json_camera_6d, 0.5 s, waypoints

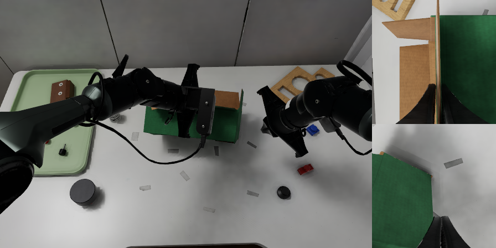R 193 10 641, -17 23 96, 48 87 -12, 0. L 53 -45 653, 64 8 76, -14 99 2, 3. Camera 698, 0 -53 -85
{"right": {"position": [0.193, 0.010, 0.641], "rotation": [0.861, -0.440, 0.257, 0.480, 0.869, -0.122], "gripper": 0.000}, "left": {"position": [0.053, -0.045, 0.653], "rotation": [0.753, 0.118, -0.647, -0.140, 0.990, 0.018], "gripper": 0.003}}

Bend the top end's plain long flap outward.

{"right": {"position": [0.192, 0.012, 0.642], "rotation": [0.862, -0.430, 0.268, 0.476, 0.869, -0.138], "gripper": 0.001}, "left": {"position": [0.044, 0.005, 0.661], "rotation": [0.772, 0.129, -0.622, -0.172, 0.985, -0.009], "gripper": 0.000}}
